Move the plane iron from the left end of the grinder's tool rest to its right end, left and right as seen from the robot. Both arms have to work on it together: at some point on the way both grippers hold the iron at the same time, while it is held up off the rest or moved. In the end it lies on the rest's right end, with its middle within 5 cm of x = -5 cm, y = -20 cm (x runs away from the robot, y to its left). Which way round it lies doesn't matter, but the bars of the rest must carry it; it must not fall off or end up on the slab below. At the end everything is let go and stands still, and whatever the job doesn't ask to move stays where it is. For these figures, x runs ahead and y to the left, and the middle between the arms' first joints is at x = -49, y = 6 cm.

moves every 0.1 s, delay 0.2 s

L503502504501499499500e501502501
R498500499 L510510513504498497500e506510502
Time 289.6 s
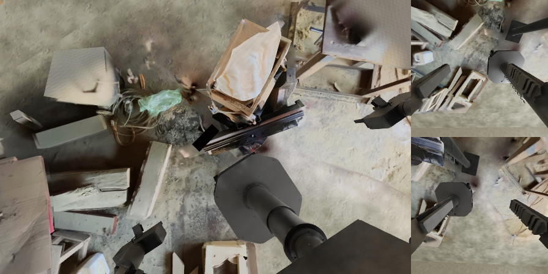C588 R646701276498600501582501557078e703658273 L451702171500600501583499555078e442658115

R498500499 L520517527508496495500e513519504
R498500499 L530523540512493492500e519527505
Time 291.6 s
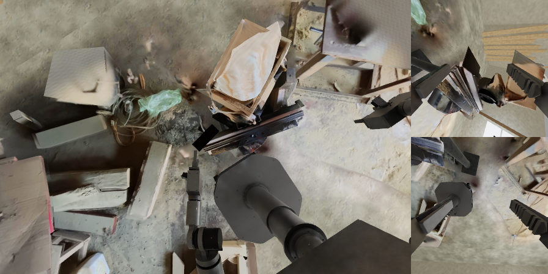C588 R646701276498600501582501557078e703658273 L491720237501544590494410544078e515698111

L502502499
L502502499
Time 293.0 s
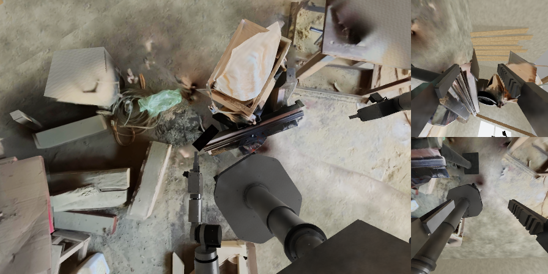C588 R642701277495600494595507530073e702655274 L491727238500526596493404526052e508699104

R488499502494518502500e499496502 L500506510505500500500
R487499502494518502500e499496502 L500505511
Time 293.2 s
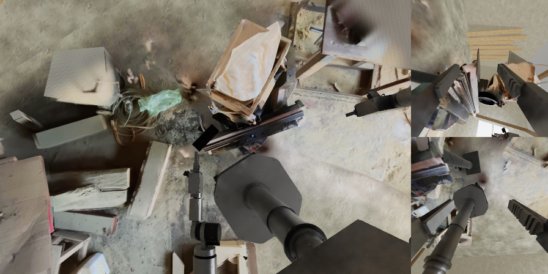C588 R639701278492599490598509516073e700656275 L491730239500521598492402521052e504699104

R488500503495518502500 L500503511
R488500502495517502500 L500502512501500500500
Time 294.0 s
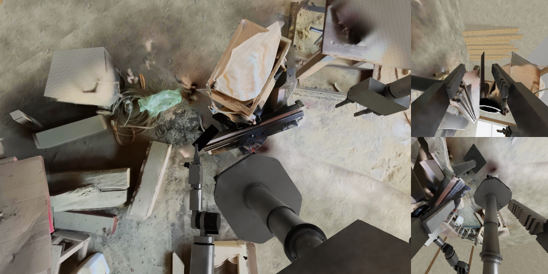C588 R628701280478596482591513460073e699656275 L491733248501517599493402517037e501697114

R487500503494517501500 L500500500500499500484
R487499503494517502500
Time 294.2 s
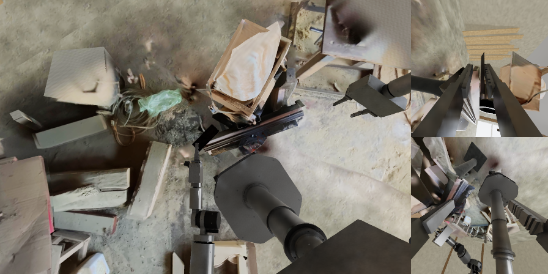C588 R625701280474594480582511444073e698657274 L491732249500516599493402516004e501697115

R488499503495518502500e497511495
R488500502495518502500e497512494
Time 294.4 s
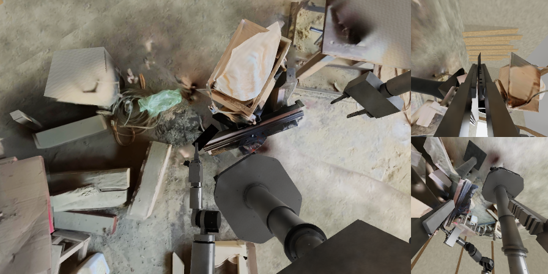C588 R623701281471594480576510436073e698658274 L491732249500517599493402517004e501697115

R491498500494518502500 L501495500
R495495499494518502500 L501489501
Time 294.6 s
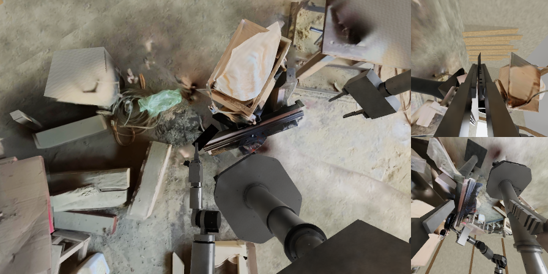C588 R620701282466592481564508423073e697661273 L491732249500517599493402517004e502697115

R496489498495516502500 L509485496e512503491
R495485497495515502500 L518483491
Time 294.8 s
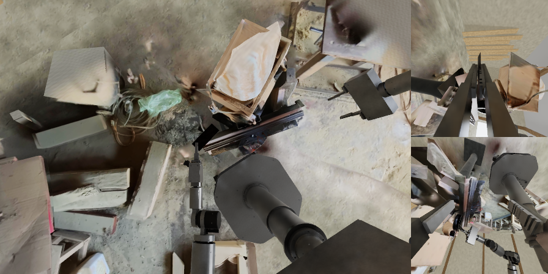C588 R618700281462590481552504415073e697662272 L491730249500517599493402516004e503697115

R495486497496511501500 L519487490
R495488497498508501500 L515490492
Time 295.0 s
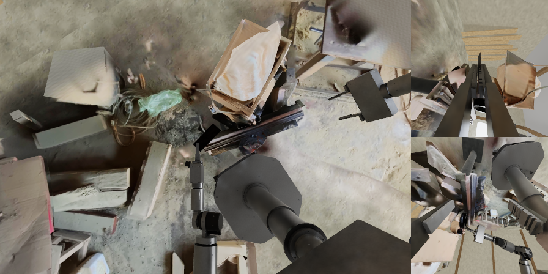C588 R617698281459590482544502410073e698662272 L493727248500516599493402516004e506698113

R497493498499504501500 L508495496
L502499499
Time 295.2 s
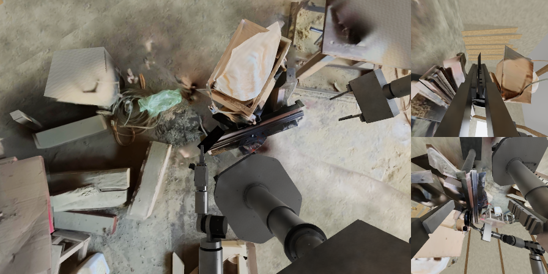C588 R616695280457589483537500407073e698662272 L497724246500517599493402517004e511698111

hold
hold
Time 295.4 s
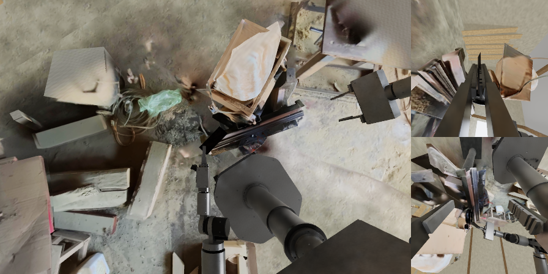C588 R615694280456588484535500406073e698662272 L499724246500517599493402517004e513699110

R493501498e493501501
R474503490498500500500e476503503
R450504479496500500500e455505504
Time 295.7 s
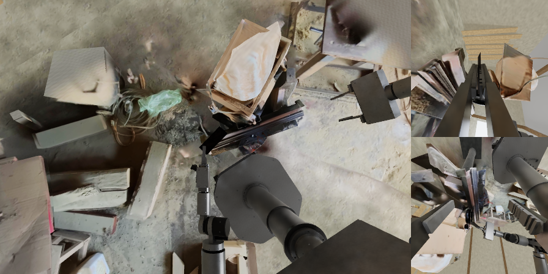C588 R615694280456588484535501406073e696662272 L499724246500517599493402517004e513699110

R431503467496500499500e438504502
R421500455496499499500e426501497
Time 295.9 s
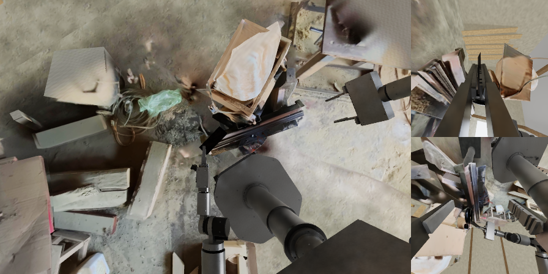C588 R608695277457588482535498406073e691663272 L499724245500517599493402517004e513699110

R419495446e423497490
R424492442e426493484
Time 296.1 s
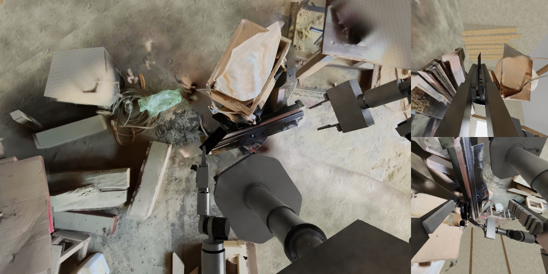C588 R593695269457588480534495406073e678663272 L499724245500517599493402517004e513699110

R436490444501498500500e435490480
R452490452502498499500e449489481
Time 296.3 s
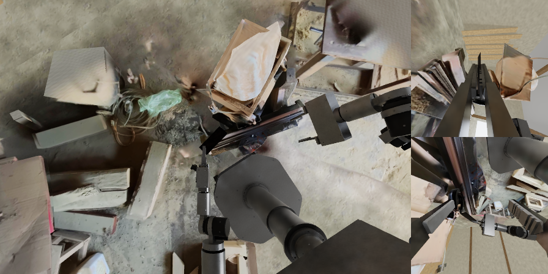C588 R577694258458588478534493406073e662663270 L499724245500517599493402517004e513699110

R472493469e469492487
R489497488e489497495
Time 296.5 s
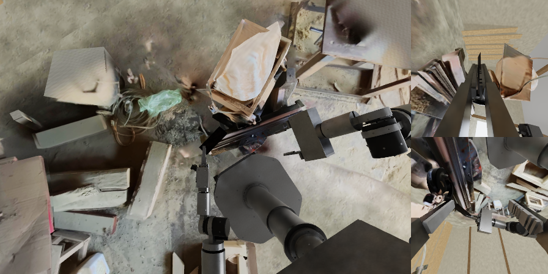C588 R564693247458588478535494407073e650661266 L499724245500517599493402517004e513699110

R498500498
hold
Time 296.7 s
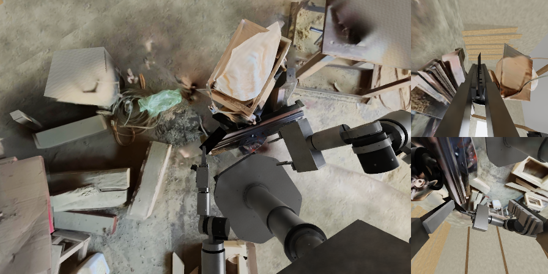C588 R559691240458588478536495407073e644659263 L499724245500517599493402517004e513699110

hold
hold
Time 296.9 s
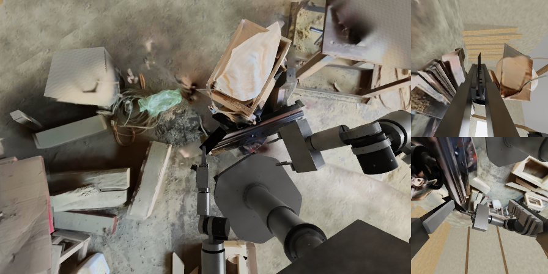C588 R559691240458588479536495407073e643659263 L499724245500517599493402517004e512699109

L513491494501504500498
L526482489502507500498
L536477484503509500498
L542473482503510500498
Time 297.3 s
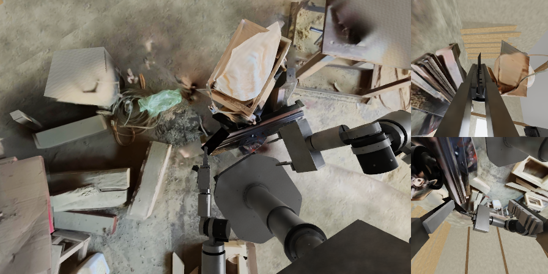C588 R559691240458588479536495407073e643659263 L502720244503515599494401515004e512699108

L545473485503511500498
L545473490504512500498
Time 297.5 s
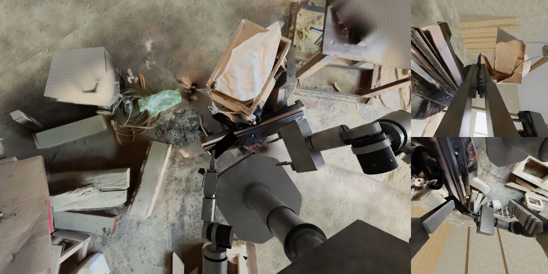C588 R559691240458588479536495407073e643659263 L510715241510513599495401513004e512700104

L546473496504513500498
L547472500504514500498
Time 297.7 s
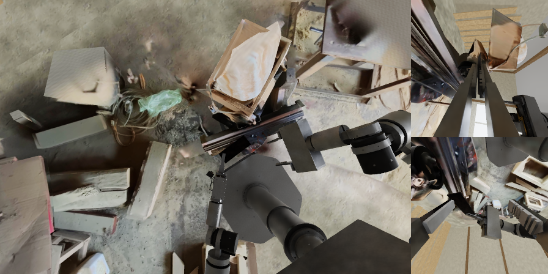C588 R559691240458588479536495407073e643659263 L520709238518510598496401511004e511700101

L542473502504513500498
L537476502503511500498
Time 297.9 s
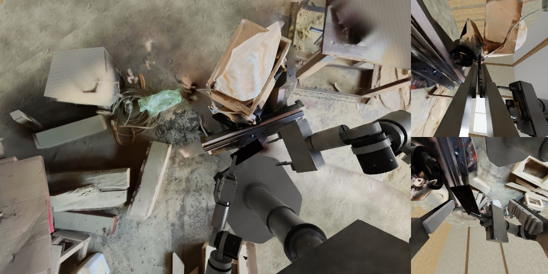C588 R559691240458588479536495407073e643659263 L533702238531507595497400509004e507700102

L525479501502507500498
L514482501501504500498
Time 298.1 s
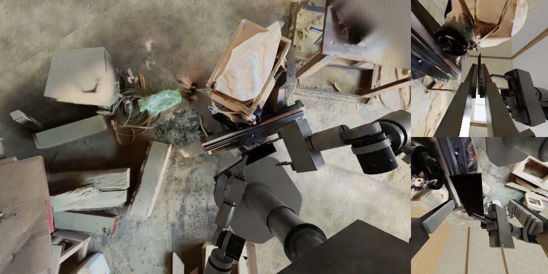C588 R559691240458588479536495407073e643659263 L539698238537505593498400507004e505700104

L505485501
L502487500
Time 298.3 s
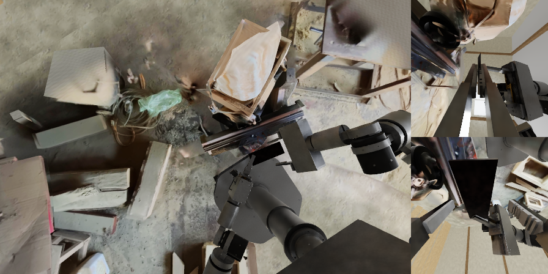C588 R559691240458588479536495407073e643659263 L543695238541505591498400506004e504700106

L501493500
Le496500501
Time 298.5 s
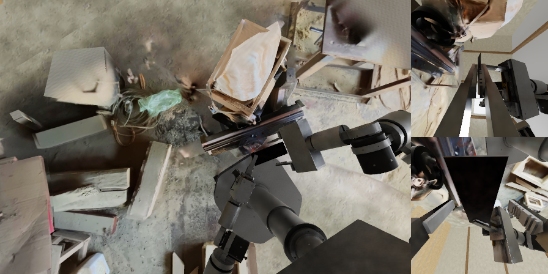C588 R559691240458588479536495407073e643659263 L544691238542504591498400506004e505700107

Le495500501
hold
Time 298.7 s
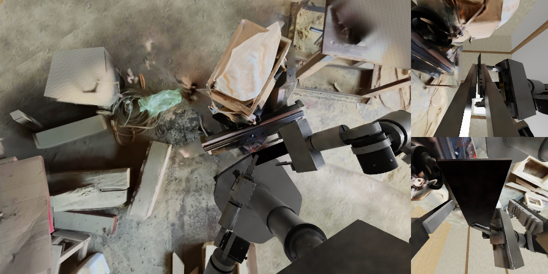C588 R559691240458588479536495407073e643659263 L544690238542504591498400506004e505700108

hold
hold
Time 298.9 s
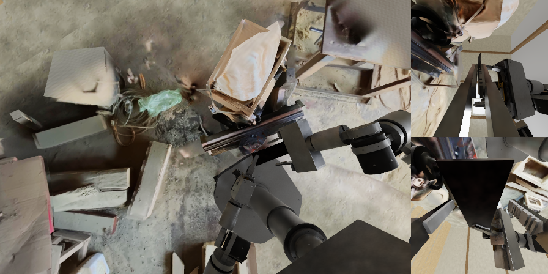C588 R559691240458588479536495407073e643659263 L544690238542504591497400505004e504699108

hold
hold
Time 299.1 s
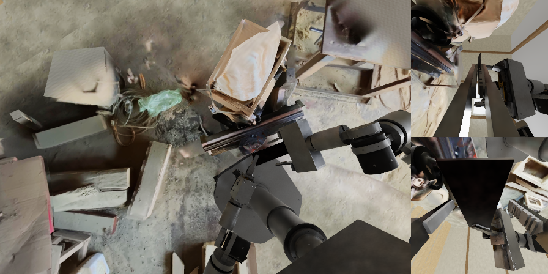C588 R559691240458588479536495407073e643659263 L544690238542504591498400505004e504699108

R500499500500500501460
R500500500500500501460
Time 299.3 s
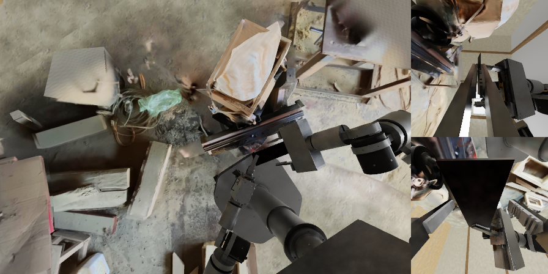C588 R559691240458588479536495407073e644659263 L544690238542504591498400505004e504699108

R500501500500500500460
R500500499500500500460
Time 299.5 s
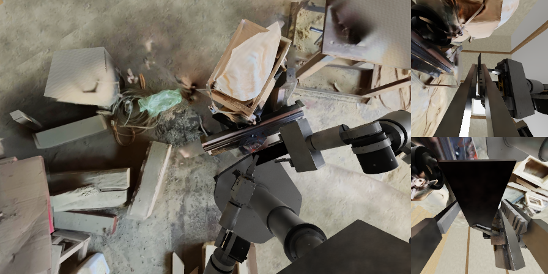C588 R559691241458588479536495407049e644659263 L544690238542504591498400506004e504699108

R500499499500500500460
R500500500500500500460
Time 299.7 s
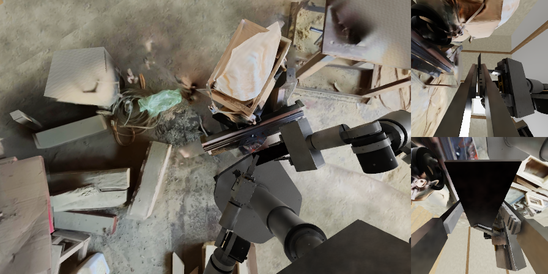C588 R559691241458588479536495407045e644660263 L544690238542504591498400506004e504699108

hold
hold
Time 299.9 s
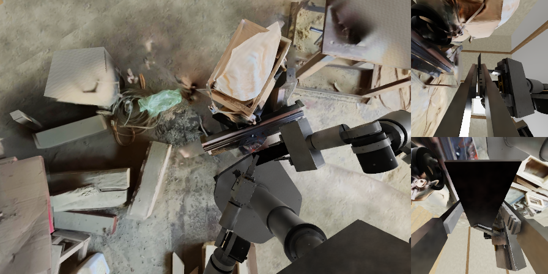C588 R559691241458588479536495407045e644660263 L544690238542504591498400506004e504699108

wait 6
L500500500500500500530
L499500500500500500530
L499500500500500500515
hold
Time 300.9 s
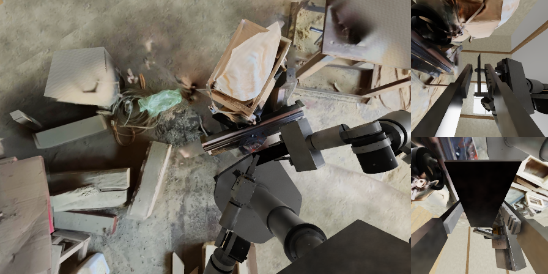C588 R559691241458588479536495407045e644660263 L544690238542504591498400505025e504699108

hold
hold
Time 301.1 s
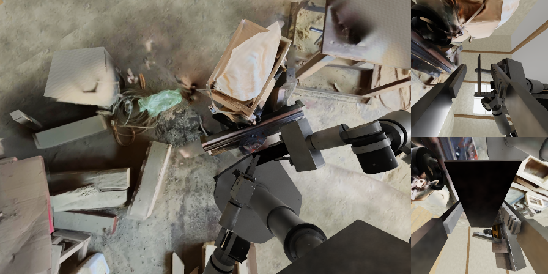C588 R559691241458588479536495407045e644660263 L544690238542504591498400505033e504699108

L494496496500500500540
L489491493500500500540
L483487489500500501526
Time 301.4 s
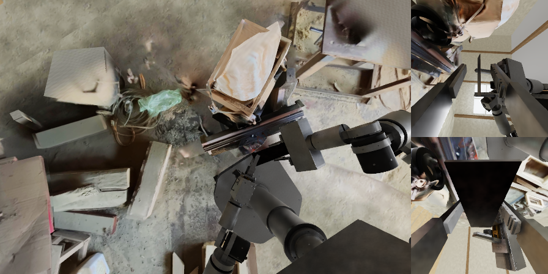C588 R559691241458588479536495407045e644660263 L544689238542504591498400505043e504699107

L478485487500500501505
L478486487
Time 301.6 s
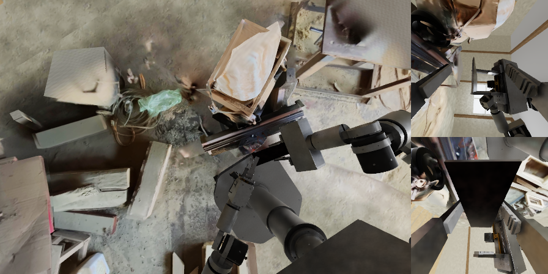C588 R559691241458588479536495407045e644660263 L541687236542504591498400505075e501699106

L481487489
L489493494
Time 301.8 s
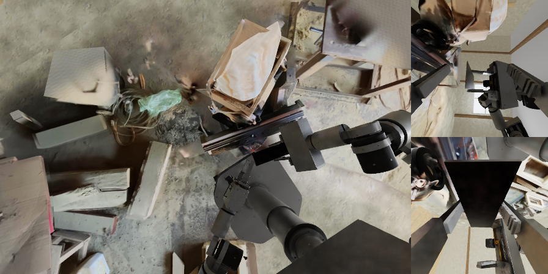C588 R559691241458588479536495407045e644660263 L536683233542504591498400505078e497699104

L497499498
hold
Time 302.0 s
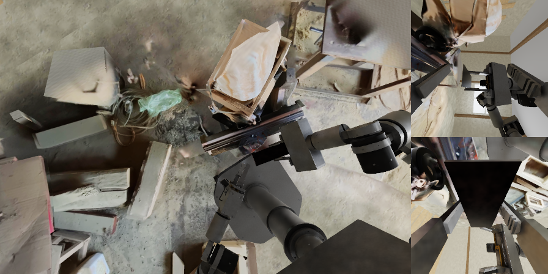C588 R559691241458588479536495407045e644660263 L533681231542504591498400505078e494699103

hold
hold
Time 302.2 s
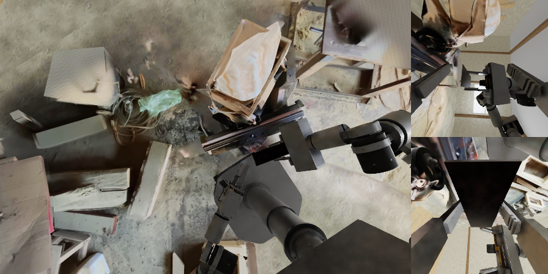C588 R559691241458588479536495407045e644660263 L533681231542504591498400505078e493699103

R501503503e501500501
R506512510499498498490e507500504
R513523519498497496490e513500508
R519532529496497495490e520500512
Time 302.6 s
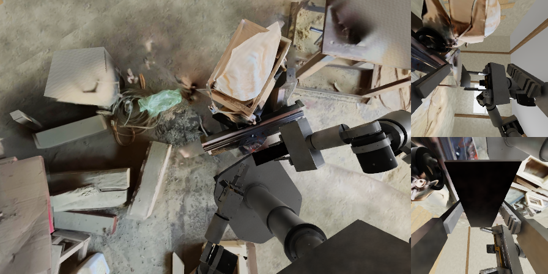C588 R559692242459588478537495407045e645660264 L533681231542504591498400505078e493699103

R525538536495497495490e526500513
R531540541494499496490e530500514
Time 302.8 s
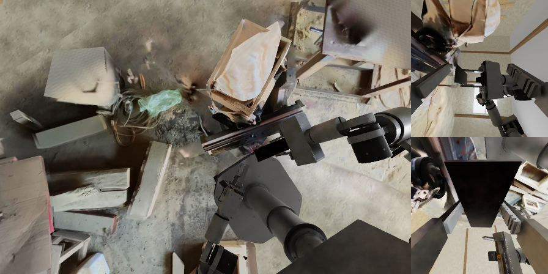C588 R563698246462589476539492408045e648660266 L533681231542504591498400505078e493699103

R535540545493501498490e533500513
R538537548494503500490e534499512
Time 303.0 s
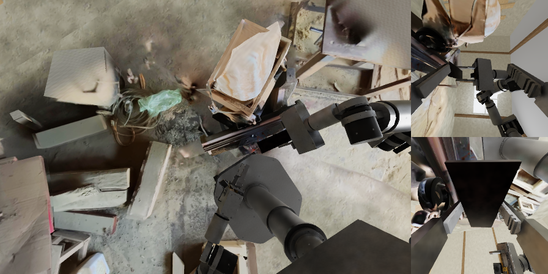C588 R568706255466589471541487410045e654660269 L533681231542504591498400505078e493699103

R539534549495504501490e532498510
R537529547497505501490e529497508
